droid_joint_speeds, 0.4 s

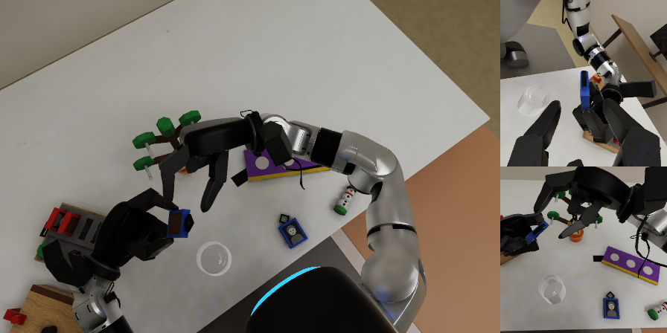R joints -72 -49 59 16 51 -31 25, 275 46 231, -49 73 -48, 45 68 58, 54, tips -4 66 147, -1 135 144, -47 55 75. L joints -33 40 1 14 -53 33 -57, 266 85 205, -58 -71 40, 80 -60 8, 43, tips 13 76 135, 14 136 133, 55 59 66. Camera 116 21 765, 28 -17 -95, -54 -84 -1

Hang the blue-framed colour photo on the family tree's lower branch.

[0.00, 0.00, 0.00, 0.01, 0.01, -0.01, 0.01, 0.36, 0.000, 0.000, 0.000, 0.000, 0.000, 0.000, 0.000, 0.000, 0.000, -0.01, 0.01, -0.01, 0.02, -0.01, -0.01, 0.00, 0.64, 0.000, 0.000, 0.000, 0.000, 0.000, 0.000, 0.000, 0.000, 0.000]
